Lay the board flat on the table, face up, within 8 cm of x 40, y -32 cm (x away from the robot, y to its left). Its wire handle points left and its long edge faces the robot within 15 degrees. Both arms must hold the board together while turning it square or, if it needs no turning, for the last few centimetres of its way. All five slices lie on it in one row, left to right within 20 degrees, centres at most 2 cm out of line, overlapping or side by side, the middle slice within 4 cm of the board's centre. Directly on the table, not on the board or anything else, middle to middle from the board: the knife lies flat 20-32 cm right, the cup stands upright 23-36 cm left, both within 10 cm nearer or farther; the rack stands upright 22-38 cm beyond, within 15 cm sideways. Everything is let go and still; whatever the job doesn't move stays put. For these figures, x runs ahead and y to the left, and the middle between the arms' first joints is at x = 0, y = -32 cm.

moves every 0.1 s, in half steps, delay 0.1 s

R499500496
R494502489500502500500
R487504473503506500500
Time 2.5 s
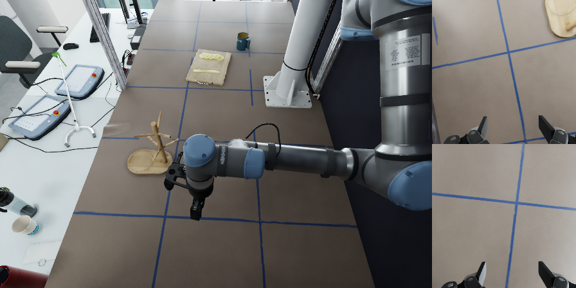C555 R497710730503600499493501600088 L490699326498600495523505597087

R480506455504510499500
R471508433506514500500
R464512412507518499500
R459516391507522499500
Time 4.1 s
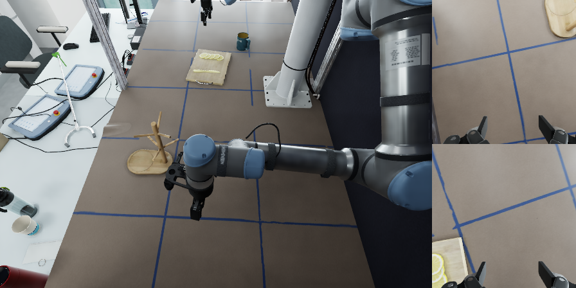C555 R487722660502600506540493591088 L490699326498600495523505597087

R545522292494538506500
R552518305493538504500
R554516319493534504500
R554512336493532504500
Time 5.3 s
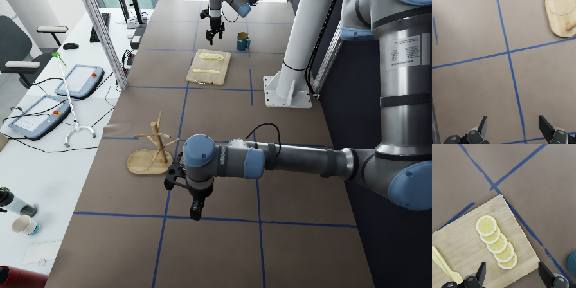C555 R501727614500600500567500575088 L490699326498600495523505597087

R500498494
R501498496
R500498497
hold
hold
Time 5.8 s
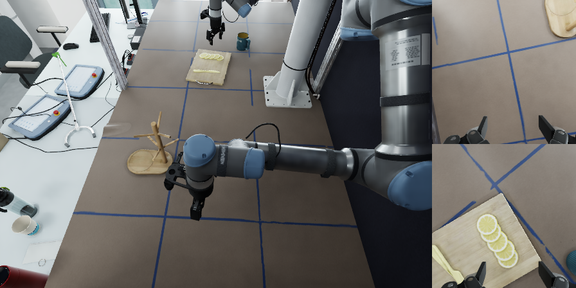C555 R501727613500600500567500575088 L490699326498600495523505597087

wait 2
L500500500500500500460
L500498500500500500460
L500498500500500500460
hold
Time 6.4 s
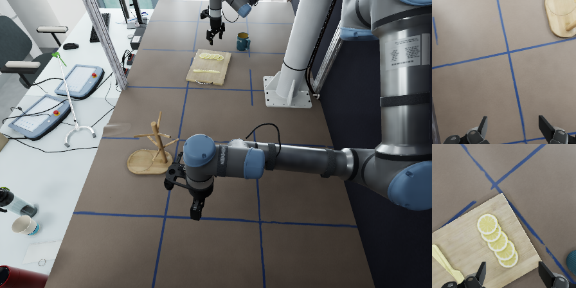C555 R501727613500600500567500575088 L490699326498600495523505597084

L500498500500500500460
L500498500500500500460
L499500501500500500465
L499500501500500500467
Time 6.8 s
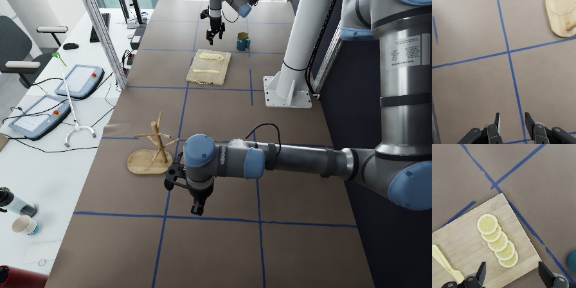C555 R501727613500600500567500575088 L490699326498600495523505597044

L499500501500500500470
L499500501500500500481
L499500501500500500494
hold
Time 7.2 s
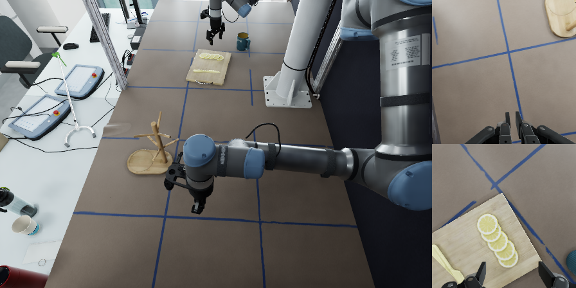C555 R501727613500600500567500575088 L490699326498600495523505597014

hold
L497502511
L489504540497500500500
L480508585496500499500
L471512641492502497500
L468520701492502497500
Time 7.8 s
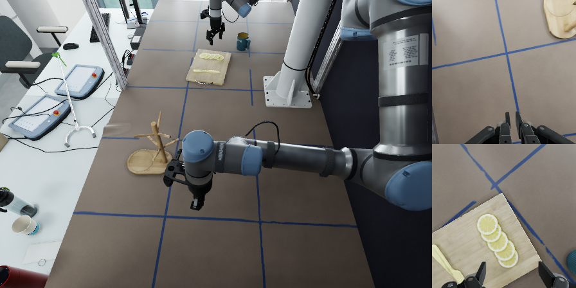C555 R501727613500600500567500575088 L488699332498600494523506597014

L476526754490502499500
L486522711493502499500
L505526743
L526528770
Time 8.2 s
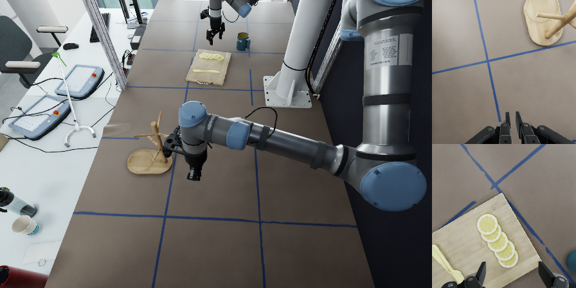C555 R501727613500600500567500575088 L485702356499600491524509597014

L527524721
L550524749501500501500
L574522765504498501500
L566516711
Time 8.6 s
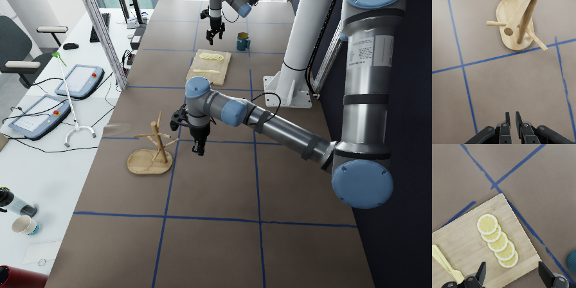C555 R501727613500600500567500575088 L489705389499599490524510597014

L585514725507498501500
L600508720510496501500
L611504717511496500500
L608500694511496500500
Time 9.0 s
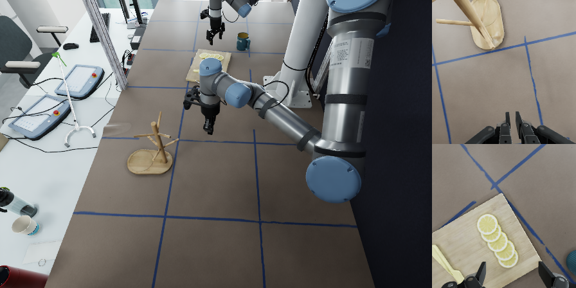C555 R501727613500600500567500575088 L499707417498600493523507597014

L588498649510496499500
L562498596507498499500
L538498555
L520498528
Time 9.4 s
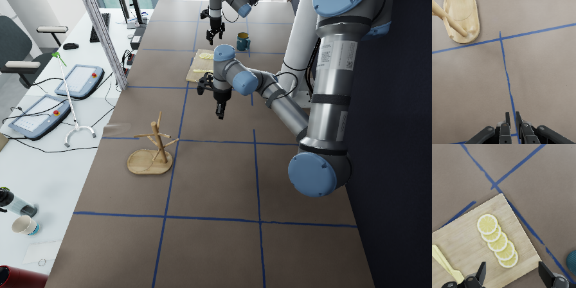C555 R501727613500600500567500575088 L508707433499600497522503598014

L510498513
L504500504
hold
hold
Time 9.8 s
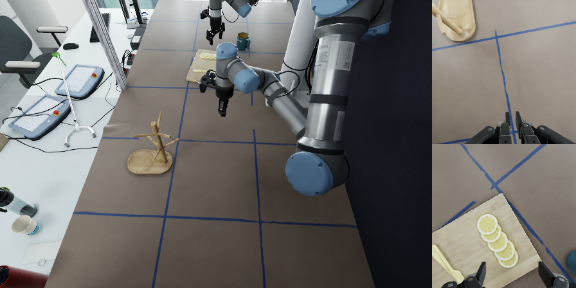C555 R501727613500600500567500575088 L510706435499600498522503598014

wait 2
L494506503
L482520518
L462544544
L439570580
L419594617
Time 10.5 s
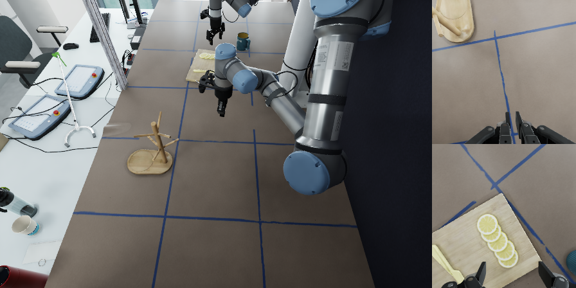C555 R501727613500600500567500575088 L508709438499600497522503598014

L403614655
L393626693
L416600659
L417600686501498499500
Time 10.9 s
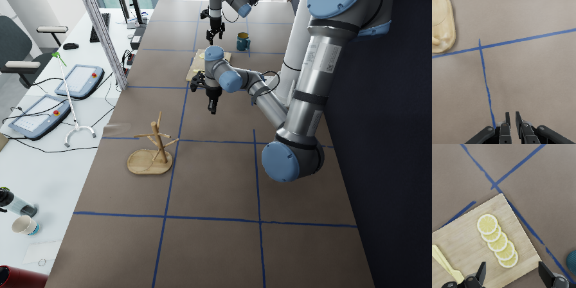C555 R501727613500600500567500575088 L496723457499600497522503598014

L420598712
L421600750
L440576706
L448570723
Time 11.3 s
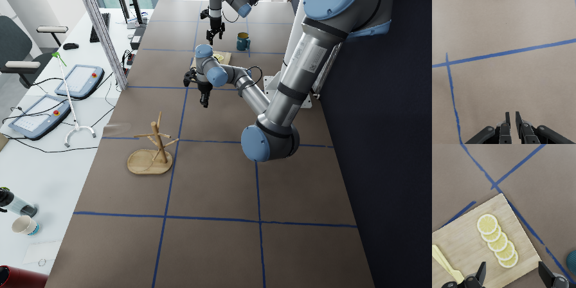C555 R501727613500600500567500575088 L487734478499600498521502598014

L458560736503498500500
L466552756
L477536704
L485526704
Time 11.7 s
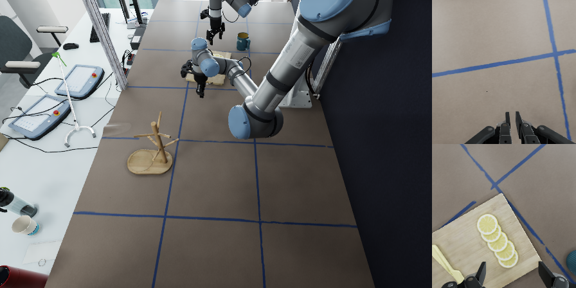C555 R501727613500600500567500575088 L481742506499600499521502598014

L495516694
L499508687501498499500
L505502667
L507498629
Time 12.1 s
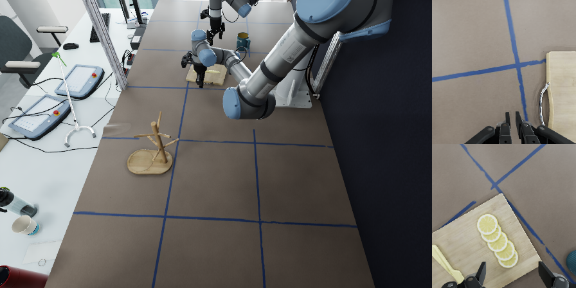C555 R501727613500600500567500575088 L480744529499600499520501598014

L505498585
L504498552
L503498528
L501498516
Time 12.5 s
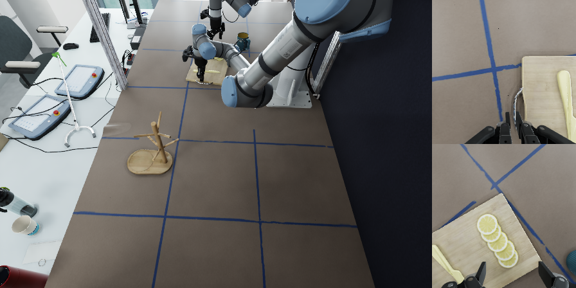C555 R501727613500600500567500575088 L481744541500600499520501598014

L501498507
L501498504
hold
hold
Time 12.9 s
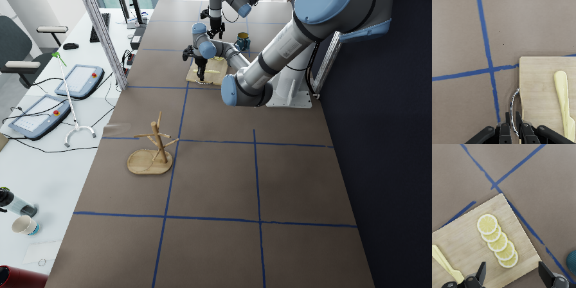C555 R501727613500600500567500575088 L481744542500600500520500598014

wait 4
L501502499
L501504499
L503506497
L503506497
L504508496
L504508496
L506510494
L506508494
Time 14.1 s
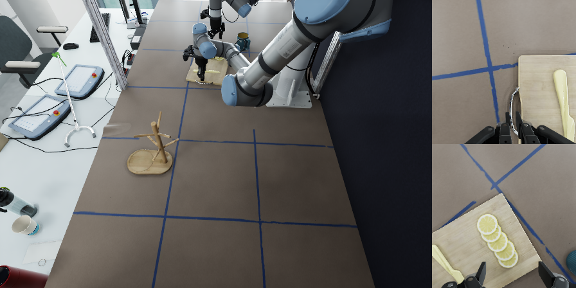C555 R501727613500600500567500575088 L482745543500600500520500598014

L506508494
L504508496
L501508496
L501510496
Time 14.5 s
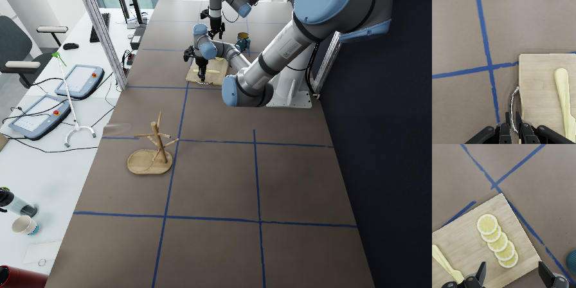C555 R501727613500600500567500575088 L482745542500600500520500598014

L501510496
L501512496
L500514494
L499514496
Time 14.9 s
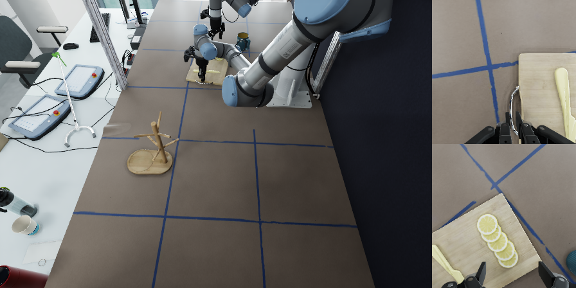C555 R501727613500600500567500575088 L482746542500600500520500598014

L499514496
L499512496
L500512497
L500510497
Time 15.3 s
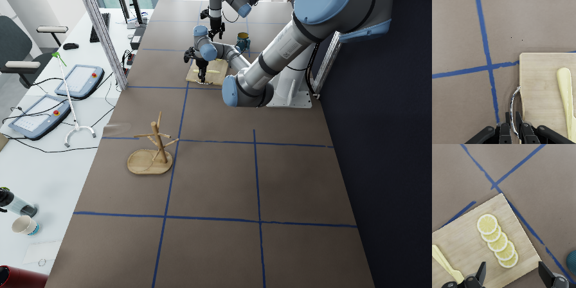C555 R501727613500600500567500575088 L482747542500600500520500598014

L500510497
L500510497
L500512497
L500512497
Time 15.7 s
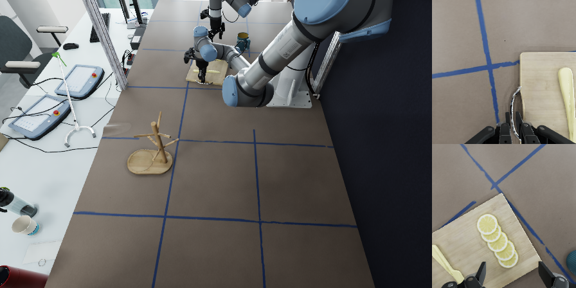C555 R501727613500600500567500575088 L482748542500600500520500598014

L500512497
L500512497
L500510497
L499510499
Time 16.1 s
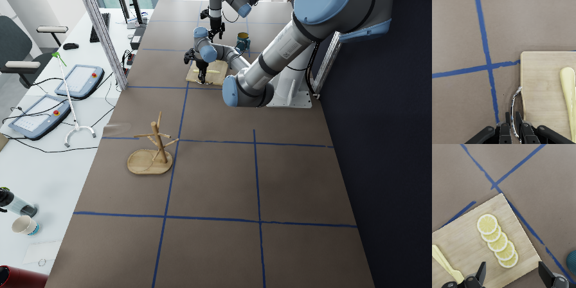C555 R501727613500600500567500575088 L482749542500600500520500598014

L499510499
L499508499
L500508500
L500508500
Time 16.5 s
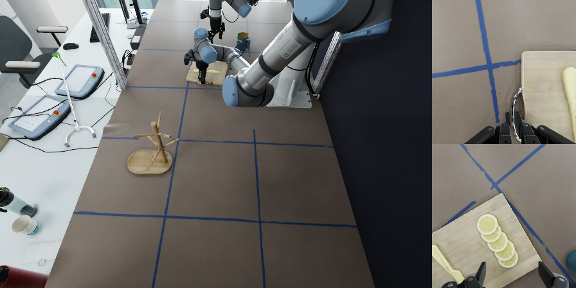C555 R501727613500600500567500575088 L482750542500600499520501598014

L500508500
L500508500
L500508500
L499506501
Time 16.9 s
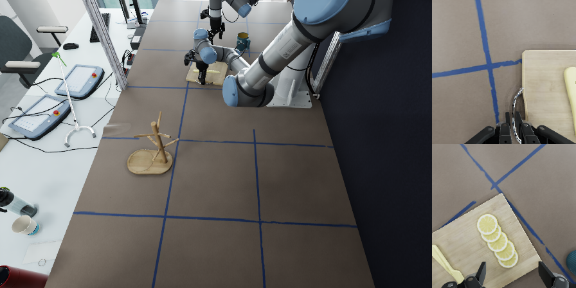C555 R501727613500600500567500575088 L482751542500600499520501598014

L499506501
L499506501
L500506503
L500506503
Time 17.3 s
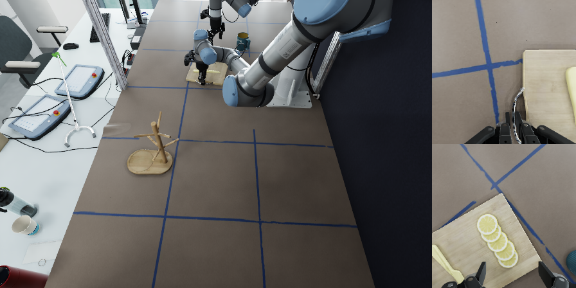C555 R501727613500600500567500575088 L482752542500600499520501598014

L501508501
L500506500
L500506500
L499506501
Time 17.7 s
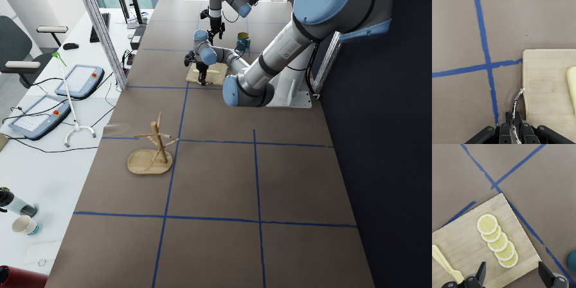C555 R501727613500600500567500575088 L482753542500600499520501598014

L500506500
L499506501
L499504501
L499504501
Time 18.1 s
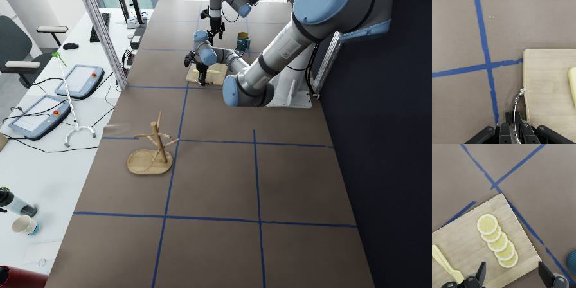C555 R501727613500600500567500575088 L482754542500600499520501598014

hold
L499504501
L501504501
L501504501
L501504501
L499504501
L499504501
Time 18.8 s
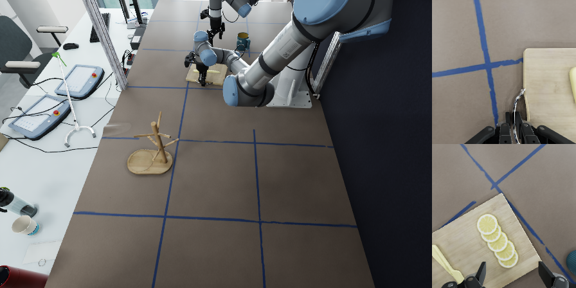C555 R501727613500600500567500575088 L482754542500600499520501598014

L499504501
L499504501
L499504501
L500504500
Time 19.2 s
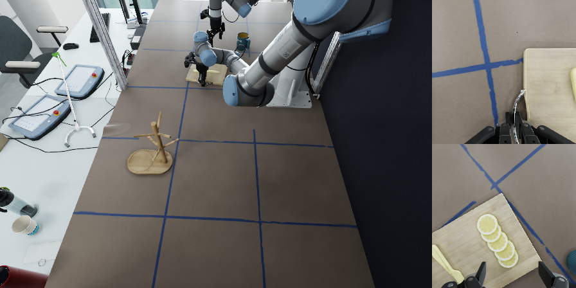C555 R501727613500600500567500575088 L482755542500600500520500598014

L500506500
L500500500
hold
L501498499
hold
R492508494500504500500 L501496499500500500485
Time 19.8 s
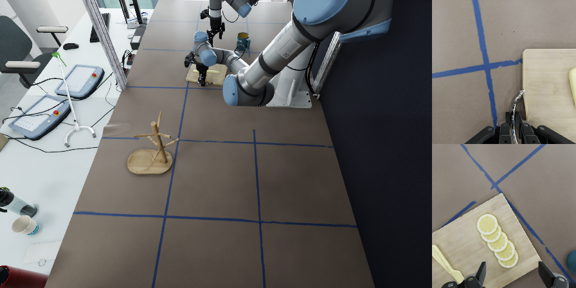C555 R501727613500600500567500575088 L482755542500600500520500598014

R484516490 L500496500500500500485
R477524486500508500500 L500494500500500500485
R476526484500508500500 L499496499
R475528483500510500500 L499496499500500500491
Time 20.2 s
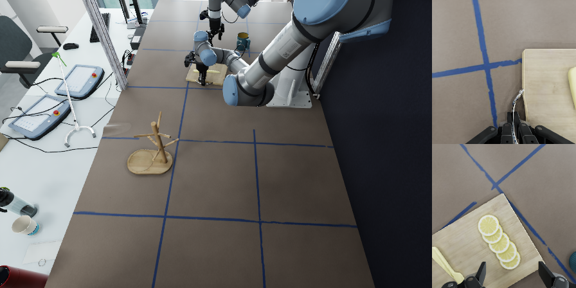C555 R499728612500600500568500573088 L482754542500600500520500598007

R473530482500510500500 L499494499500500500493
R472532480500510500500 L499494499500500500493
R473530482500510500500 L499494499500500500493
R473532482500510500500 L499490499
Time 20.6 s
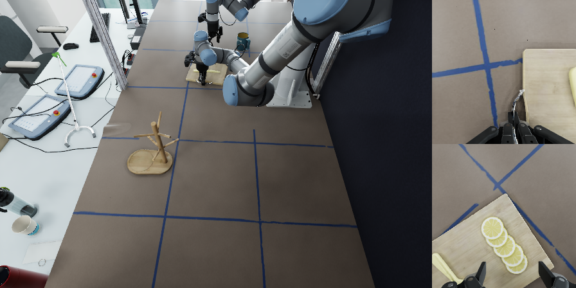C555 R496732610500600500571500571088 L482754542500600499520501598006

R472532483500510500500 L499486499
R470534481500510500500 L499482499
R472530483500510500500 L497482497
R476528484500508500500 L500486486
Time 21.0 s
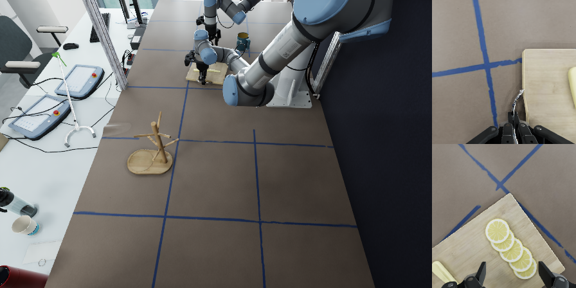C555 R493735608500600500574500568088 L483752542500600499520501598006

R480524486500506500500 L503490475
R482520487500506500500 L506494463
R483518489 L507498453
R483518489500506500500 L509500449
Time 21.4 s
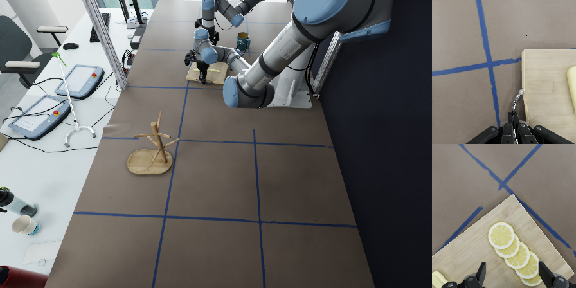C555 R490739606500600500576500565088 L483751540500600500520500598006

R484518490 L510500448
R484518490500506500500 L510502448
R487516490 L509502455
R487514490 L509502455
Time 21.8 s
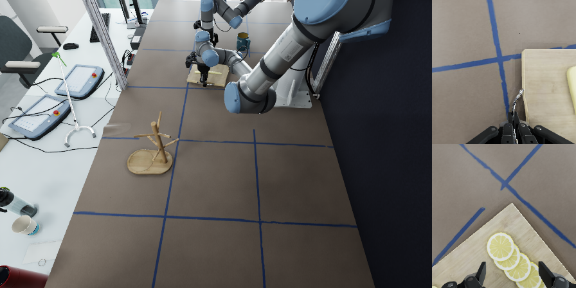C555 R488741605500600500577500563088 L485751534500600500520500598006

R487516490500504500500 L509500455
R487516490 L509500452
R484516490500506500500 L509500449
R484516490 L510500448
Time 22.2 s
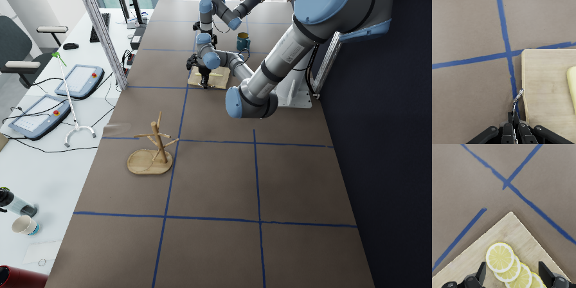C555 R487742604500600500578500562088 L486751530500600500520500598006

R484518490500506500500 L510502448
R484516490 L510502448
R487516490 L509502455
R489514491500504500500 L509502458
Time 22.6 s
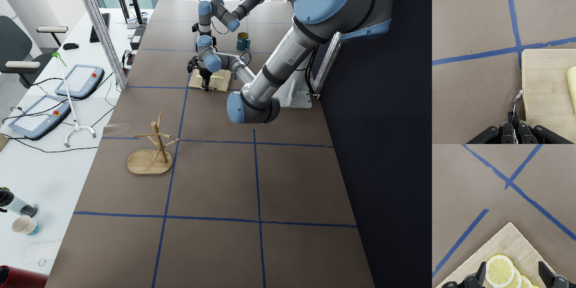C555 R484744603500600500580500560088 L488751524500600500520500598006

R489514491 L507500459
R490512493500504500500 L507500462
R490512493 L504500465
R492510491 L504500467
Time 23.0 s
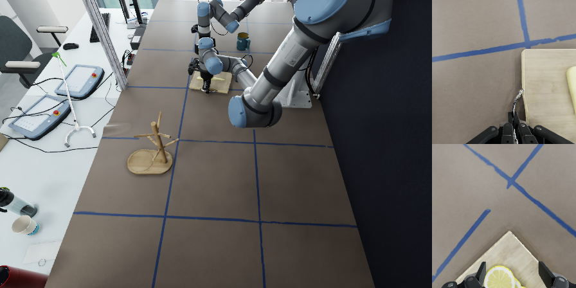C555 R483746603500600500581500559088 L490751520500600500520500598006

R493510493500504500500 L504500470
R493508493 L503502472
R494508494 L503502475
R494508494 L502502476
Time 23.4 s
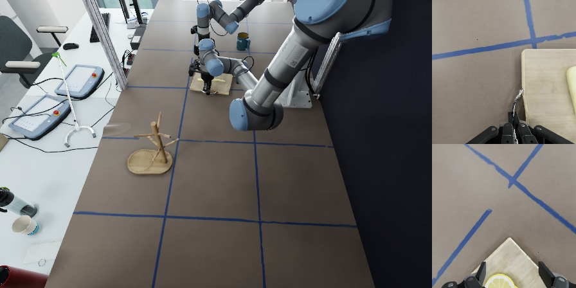C555 R482747602500600500581500558088 L490751517500600500520500598006

R494506494 L502500479
R496506496 L500500480
R496506496500502500500 L501500482
R496506496 L500500483
